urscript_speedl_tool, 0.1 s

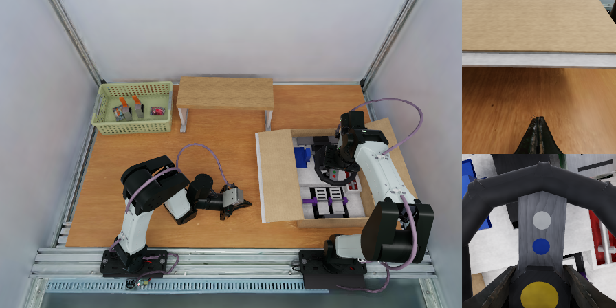R 330 830 443, 4 97 24, 97 1 -22, 36. L 53 922 343, 96 28 2, 2 -1 -100, 0. Camera 961, 0 86 50, 100 0 0

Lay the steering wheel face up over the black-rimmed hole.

speedl(in_tool([-0.009, 0.000, 0.027, 0.00, 0.00, 0.00]), a=5) # right
rq_move(199) # right
speedl(in_tool([0.000, 0.000, 0.000, 0.00, 0.00, 0.00]), a=5) # left
rq_move(255) # left
